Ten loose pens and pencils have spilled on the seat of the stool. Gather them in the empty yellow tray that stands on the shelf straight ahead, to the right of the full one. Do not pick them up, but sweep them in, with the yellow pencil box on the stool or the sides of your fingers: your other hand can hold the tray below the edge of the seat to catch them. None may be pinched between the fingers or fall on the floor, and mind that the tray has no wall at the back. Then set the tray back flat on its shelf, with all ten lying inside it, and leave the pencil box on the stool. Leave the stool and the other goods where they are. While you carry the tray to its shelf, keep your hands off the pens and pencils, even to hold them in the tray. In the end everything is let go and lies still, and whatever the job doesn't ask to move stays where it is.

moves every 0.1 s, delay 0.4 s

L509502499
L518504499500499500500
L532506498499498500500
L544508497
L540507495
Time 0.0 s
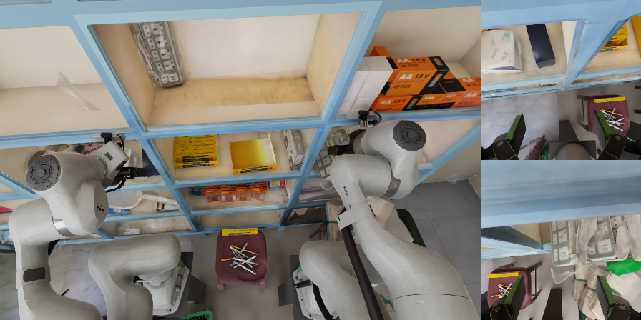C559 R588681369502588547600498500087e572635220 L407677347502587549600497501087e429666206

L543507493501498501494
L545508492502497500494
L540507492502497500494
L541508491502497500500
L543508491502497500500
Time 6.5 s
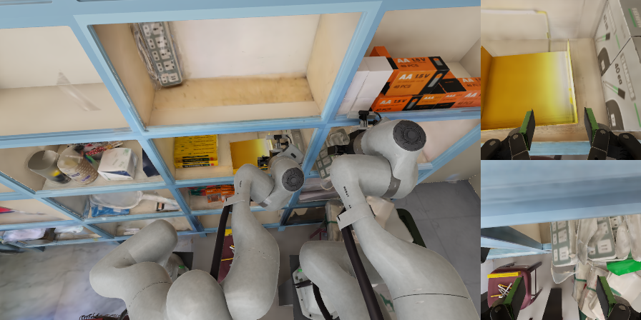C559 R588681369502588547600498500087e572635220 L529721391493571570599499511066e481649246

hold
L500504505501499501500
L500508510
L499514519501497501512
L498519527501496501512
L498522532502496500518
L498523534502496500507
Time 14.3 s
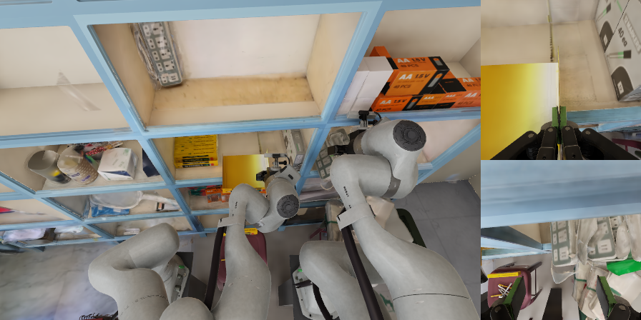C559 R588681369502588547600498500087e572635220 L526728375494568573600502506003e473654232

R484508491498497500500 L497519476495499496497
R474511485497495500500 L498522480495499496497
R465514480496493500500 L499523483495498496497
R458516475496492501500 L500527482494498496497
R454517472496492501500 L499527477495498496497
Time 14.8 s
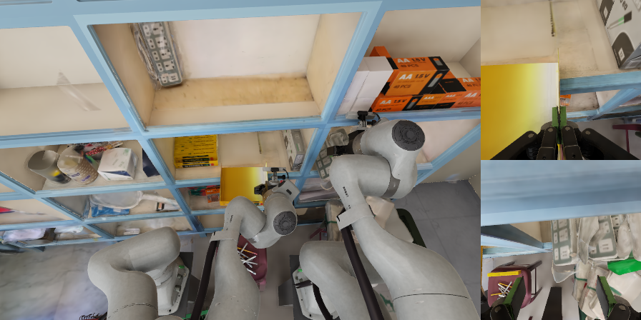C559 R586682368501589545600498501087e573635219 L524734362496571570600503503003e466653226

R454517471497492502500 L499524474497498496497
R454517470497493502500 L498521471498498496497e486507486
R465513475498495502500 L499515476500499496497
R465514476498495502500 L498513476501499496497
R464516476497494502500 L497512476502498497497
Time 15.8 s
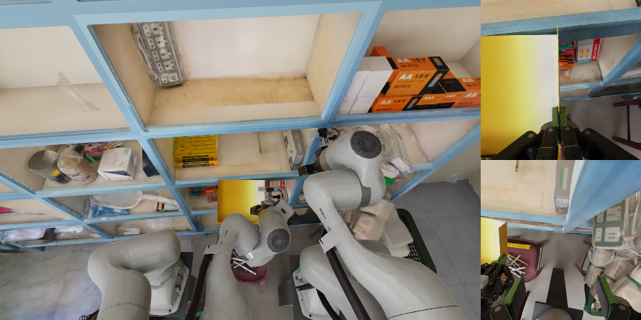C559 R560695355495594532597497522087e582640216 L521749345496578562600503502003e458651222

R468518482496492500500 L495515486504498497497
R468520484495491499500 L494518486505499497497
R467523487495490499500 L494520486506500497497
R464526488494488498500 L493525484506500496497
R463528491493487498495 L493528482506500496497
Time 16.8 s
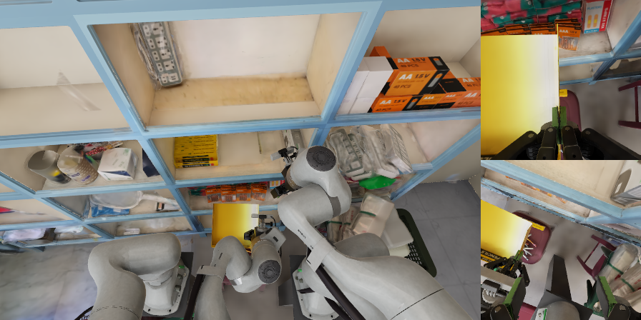C559 R537709344494598521588495548082e592635223 L514769324496580559600504501003e450655215

R475514498494490499500 L505521492507499495497
R475514498495490499500 L508523492507500495497
R475514498495490499500 L509526491506500495497
R472517497495488499500 L509531485506499495497
R477514498495491499500 L509525491506499495497e492541484
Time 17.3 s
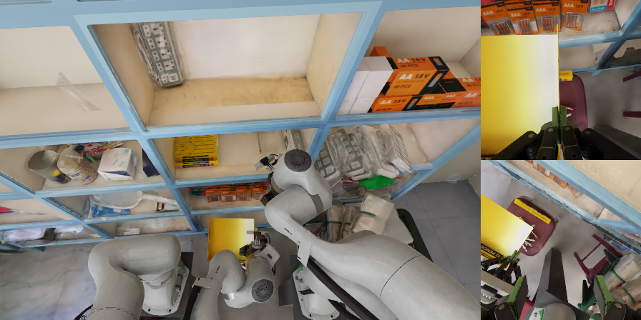C559 R529719342496599514579494562082e592625233 L510782311496581558600504501003e447659212

R476516498495491499495 L510526490506499495497
R476518498495490499495 L509528488506499496497
R474520497495489499500 L508533483505499496497
R478516498495491500500 L508528488505499497497
R478518498495491500500 L508528486505499496497
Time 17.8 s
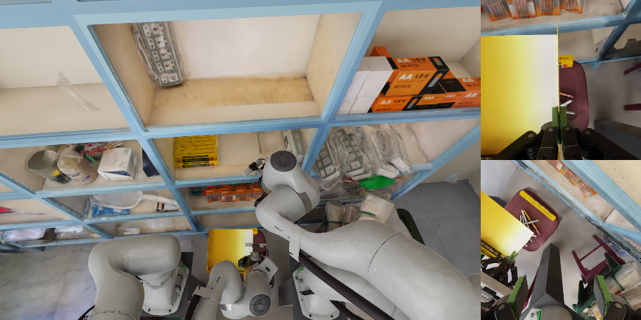C559 R523724341498599510571494570082e589619243 L510791302497581558600503501003e444664210

R478520498495491500500 L508529484505498496497
R476523497495490499500 L507532479504498496497
R480518497496492499500 L507526486504498497497
R480520498496492499500 L508526484505498497497
R480521499496491499500 L508526482505498497497e480542489
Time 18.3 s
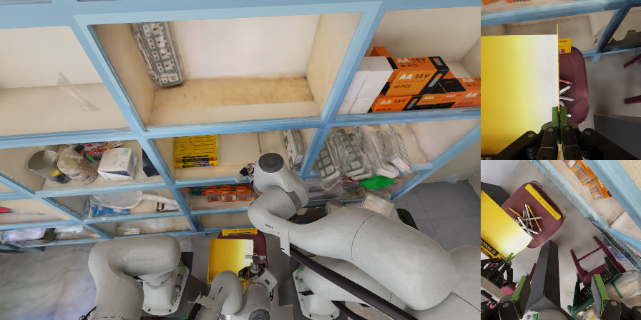C559 R518731341500600507563495578077e584614252 L510799292498582558600502500003e441669207

R479525499496490499500 L509529476505498497497
R483520499497492499500 L509525484506499497497
R483522499497491499500 L509525483506500497497
R484524500497491499500 L510525481506500497497
R483527501497490498500 L510526476506499497497
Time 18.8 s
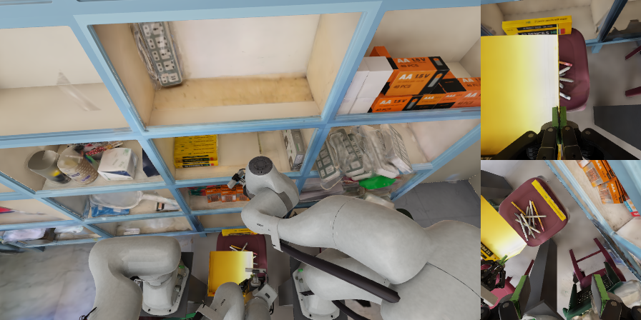C559 R512738339502600503555496584077e578611261 L510807279497583556600503502003e437675205

R487521501498492498500 L510521484506499497497
R487523502498491498494 L510522483506499497497
R487526503499490498494 L510523481506499497497
R487528503499490498495 L510526477506499498497
R487532502499489498500 L511531474506500498497
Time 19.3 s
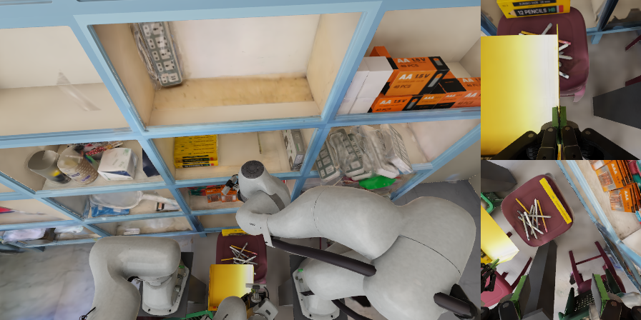C559 R508746338503600500547499588077e571609271 L511814266498583556600502501003e432680203

R487535502498490498500 L512536474506500497497
R488532503498491498500 L512536481506500497497
R488534504498491498500 L512541486507500497497
R489535504499491498500 L513546489507500497497
R490530504499494499500 L512542495506499497497e513542504
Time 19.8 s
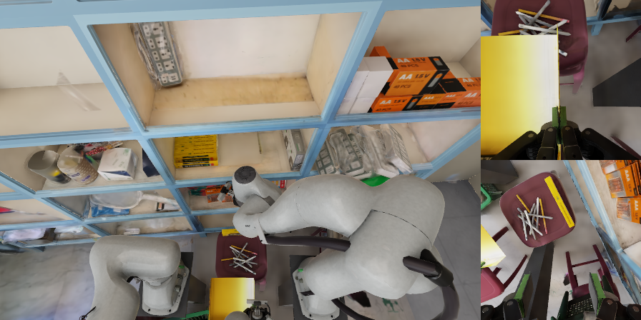C559 R504755337505600500537499593071e564609282 L512820252497583556600502502003e430685202

R491532503499495499500 L513548500506499498497e519543506
R491533503500495499500 L513553504505499498497
R493527504500496499500 L513547507503498499497
R493530504500496500496 L513552509503498498497
R493533505500495500495 L513556510503499498497
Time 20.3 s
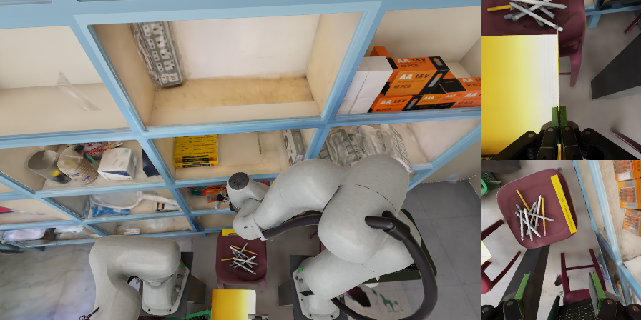C559 R502766337507600498527500596071e556611295 L513831243499581558600501500003e431695203

R494529504500496500500 L511550510504499498497e528538514
R493535502499496499500 L510549511504499498497e529535515
R491540501500494499500 L510547510502499498497
R490546501500493499500 L509537509
R489552500500492499500 L508528510
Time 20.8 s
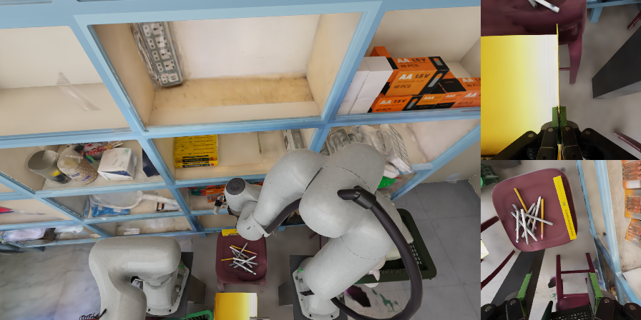C559 R500776337508600499519500598067e549616306 L515844242498581559600501501003e437703205

R491541500500495499500 L505521510502499497497
R491543501500494499500 L503517510502499497497e514509507
R491542502500493500500 L502515509502499498497e514506506
R493536503501494500500 L501511506
R494536503501495500495 L502505504
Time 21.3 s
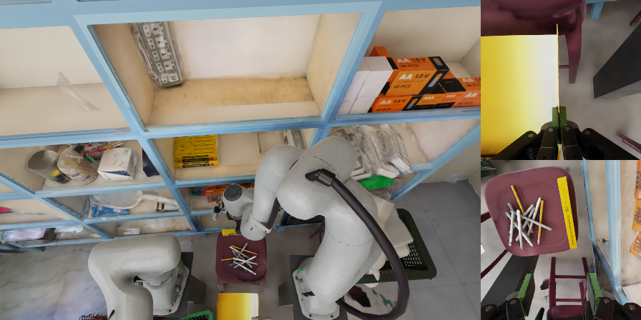C559 R498790337509600499510500599067e540625316 L517852242498581559600502501003e443709207

R494533502501495500495 L503500501
R494530502501495500495 L501498499
R494526502501496500500 L499497498e506491500
R495521502 L498497498e507491500
R496517502501498500500 L497498498
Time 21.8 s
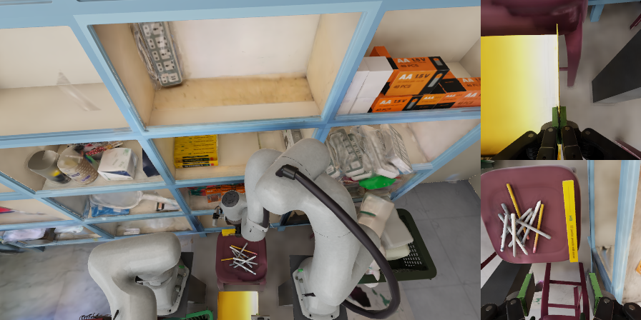C559 R496803337510600499502501600062e529635322 L518857244498580560600500503003e447711209

R497514502 L496497498
R498513501501498500500 L497495498
R498512501 L498495498
R498512501501498501500 L498495500
R498512501 L497496502
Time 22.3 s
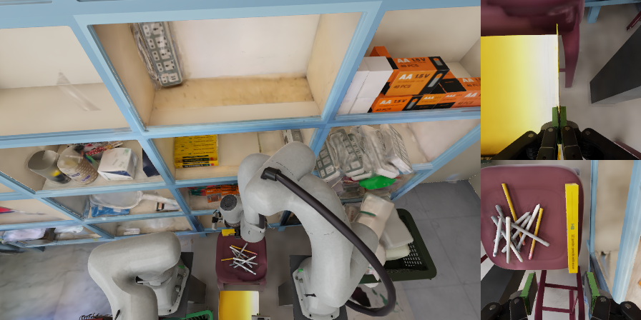C559 R495810337511599499497501600062e524642324 L518857244500579561600499501003e448711209

R499509501 L497498503e504493500
R499506501 L497499503e503495500
R499504501 L498500502
R499502501
hold
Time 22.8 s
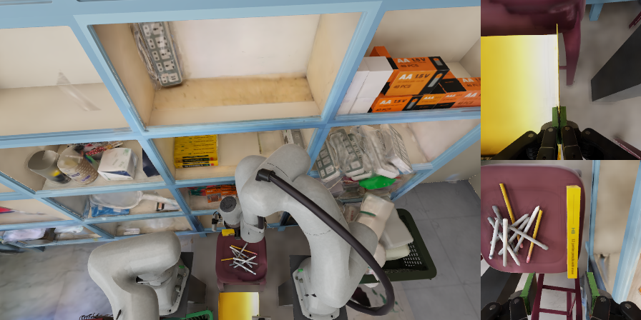C559 R495814337510599499495501600062e521645324 L518856244499580560600500502003e449709209

hold
hold
hold
hold
hold
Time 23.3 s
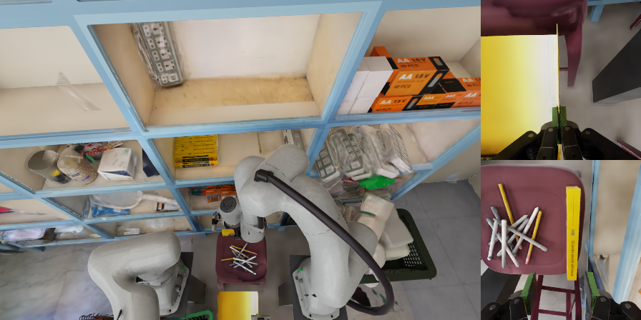C559 R494814337510599500495501600062e521645324 L518856244498580560600500502003e450708209

hold
hold
hold
R501509504 L502505504
R502517507 L503510508
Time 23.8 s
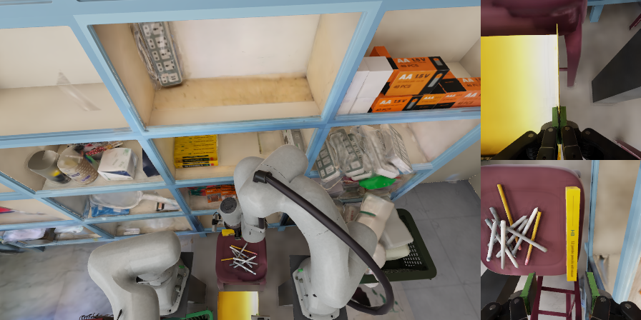C559 R494815337510600500495500600062e520648325 L518856244499580560600500502003e451708210

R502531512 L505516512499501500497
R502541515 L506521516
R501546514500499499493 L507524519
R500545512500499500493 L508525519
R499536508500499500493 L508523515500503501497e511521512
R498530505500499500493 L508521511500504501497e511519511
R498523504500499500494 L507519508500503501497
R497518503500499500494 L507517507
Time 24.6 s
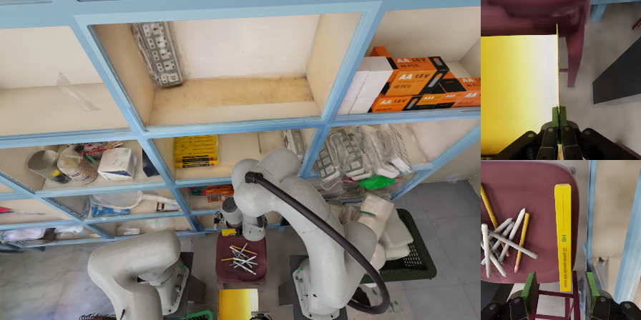C559 R496827342510599500496500600055e516656328 L518859249498580559600500504003e453709211

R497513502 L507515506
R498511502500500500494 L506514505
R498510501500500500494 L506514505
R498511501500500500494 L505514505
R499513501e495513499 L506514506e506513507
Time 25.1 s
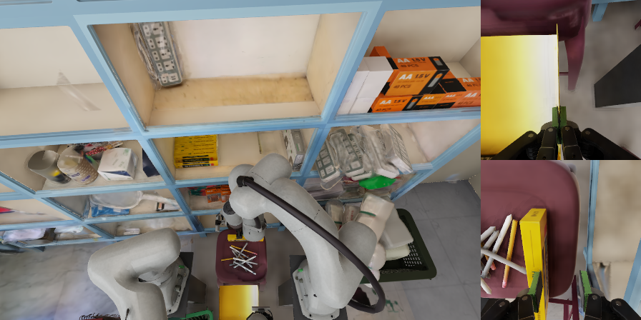C559 R496836343510599500495500600049e513666330 L518862252497581559600501503003e456711213

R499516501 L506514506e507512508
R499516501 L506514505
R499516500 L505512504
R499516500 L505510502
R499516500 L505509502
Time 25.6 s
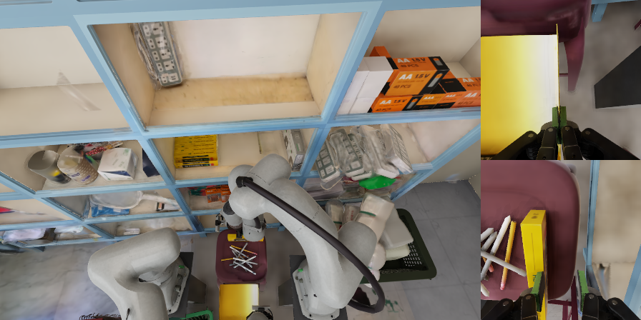C559 R496836343510599500494500600043e513667330 L518863253498580560600501502003e457712214

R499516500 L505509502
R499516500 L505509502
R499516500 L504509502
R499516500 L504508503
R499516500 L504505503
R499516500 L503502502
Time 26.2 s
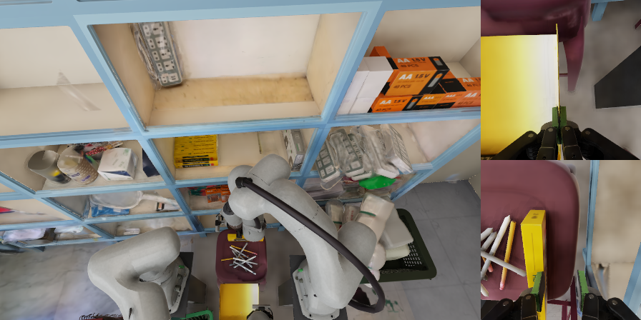C559 R496836343510599501494500600043e512667330 L519864253498581559600501502003e459713215

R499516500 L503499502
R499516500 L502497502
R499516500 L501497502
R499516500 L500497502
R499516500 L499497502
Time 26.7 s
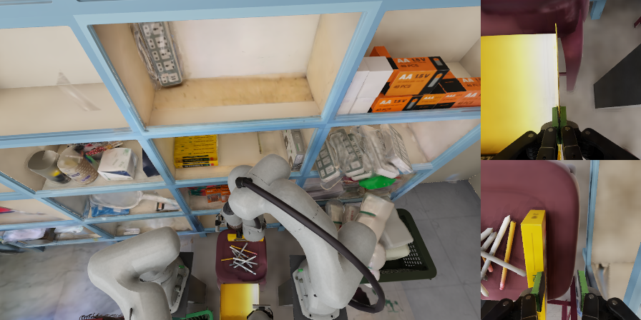C559 R496836343510599501494500600043e512667330 L520867254499581559600500501003e459715216

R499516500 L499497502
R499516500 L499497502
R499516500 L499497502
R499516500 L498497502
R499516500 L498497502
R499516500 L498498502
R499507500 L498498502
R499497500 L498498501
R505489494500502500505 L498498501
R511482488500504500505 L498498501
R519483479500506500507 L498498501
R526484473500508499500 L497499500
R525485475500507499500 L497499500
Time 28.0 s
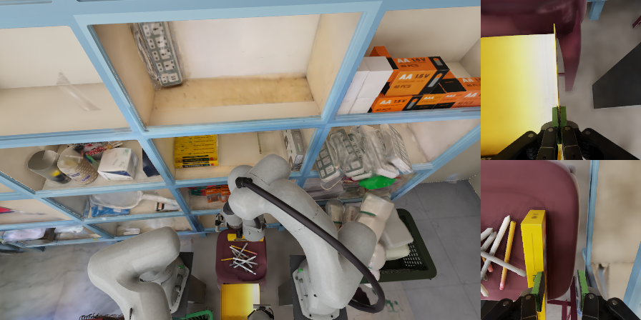C559 R496836343510599501494500600043e512667329 L520867254499580559600500501003e459715216

R519492481500506499500 L497499500
R513498489500505499500 L497499500
R509503494500504499500 L497499500
R507506497500504499500 L497499500
R506508498500504499495 L497499500
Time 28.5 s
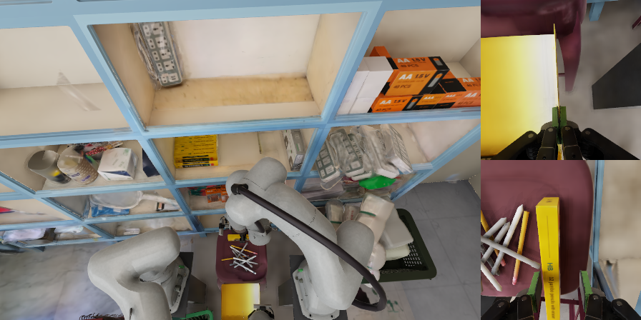C559 R502836336509600500499500600050e509667326 L521867254499580560600500501003e459715216

R504509499500503500495 L497499500
R502510500501503500495 L498499500
R500511501
R500511501
R499509501
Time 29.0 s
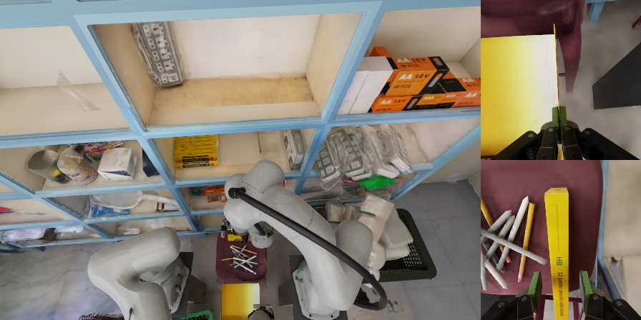C559 R504837335510599499500501600045e508669324 L520867254499580560600500501003e458715216

R499506502
R500503502 L499501499
R500501503
R500500502
hold
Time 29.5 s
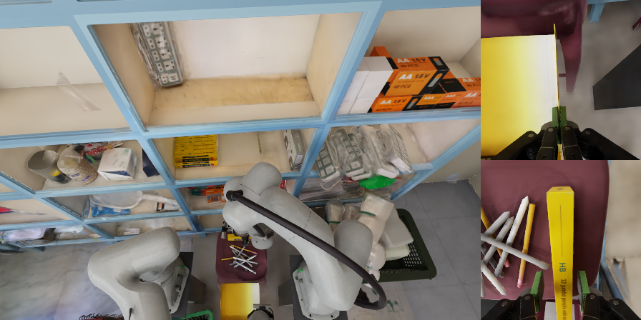C559 R504841334510599499501501600045e507672324 L520866254499580560600501501003e458715215

hold
hold
R502499499
R502499499
R503499500
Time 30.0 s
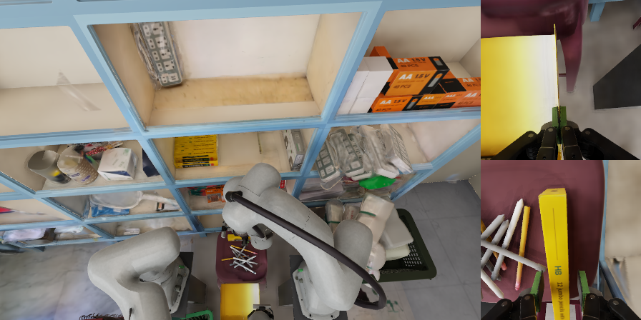C559 R503841335510599500503500600045e506672323 L520866254499580560600501501003e458715215

R502498499
R502498499
R502498499
R502498500
R501498500
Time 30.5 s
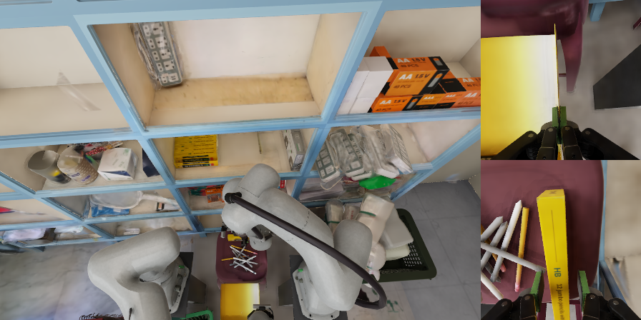C559 R503841335510599500503499600045e506672323 L520866254499580560600501501003e458715215

hold
hold
hold
hold
hold
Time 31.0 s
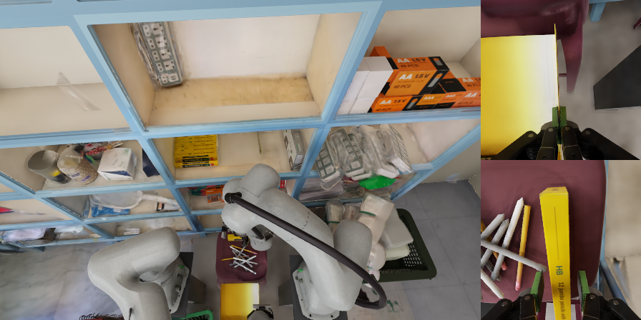C559 R504841335510599500503500600045e506672323 L520866254499580560600501502003e458715215

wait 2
R499498499
R499498499
R499498499
R499499499499500500460
R499501499499500500460
R500502499499500500460
R501502500500500500472
R501502499500500499478
R500502499500500499478
R494504498500498499478
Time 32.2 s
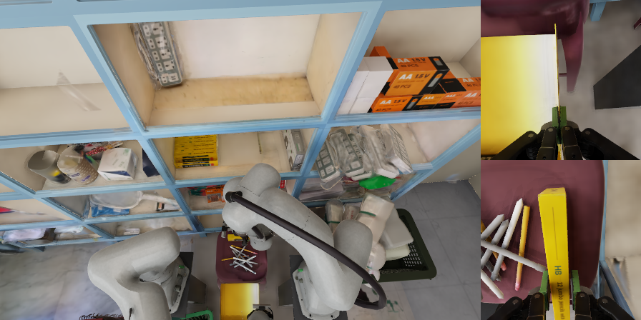C559 R504841335510600500503500600022e506672323 L520866254499580560600501501003e458715215

R488506496
R482507495500496499490
R476509495501496499490
R475507491501496500490
R476507487501496500490
